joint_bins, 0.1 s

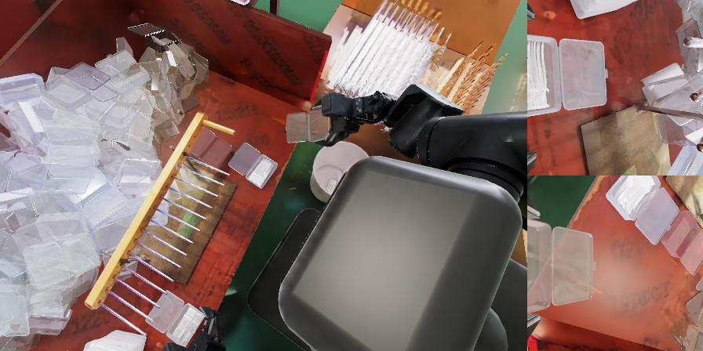R joints 53 -16 -23 -149 19 43 48, 240 -332 74, 58 21 -79, 56 -81 20, 86. L joints 31 90 -45 -140 64 -18 53, 231 277 51, 69 -3 -72, -4 -100 1, 106. Camera 171 38 798, 15 -22 -96, -83 -55 0

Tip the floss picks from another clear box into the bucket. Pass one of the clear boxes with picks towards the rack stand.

115 131 137 136 113 131 104 174 128 129 128 129 128 127 127 255
